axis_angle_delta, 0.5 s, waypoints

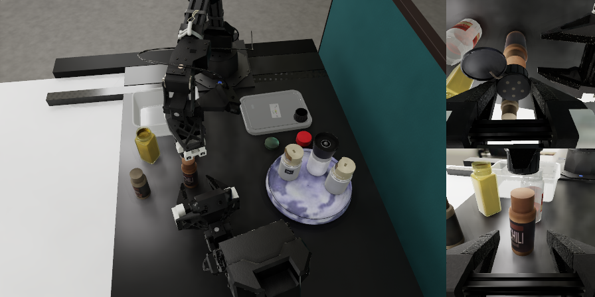R -110 -25 74, -24 96 -12, 97 25 0, 58. L -123 25 154, -1 0 -100, 25 -97 -1, 35. Camera -98 -466 815, 7 59 -81, 99 -12 0

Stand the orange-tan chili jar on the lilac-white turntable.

right position: -0.7 2.7 -1.4; rotation: 0.44 0.64 -0.63 0.2; gripper: 5.9
left position: -0.1 0.0 0.1; rotation: -0.19 0.00 -0.98 0.8; gripper: 0.0
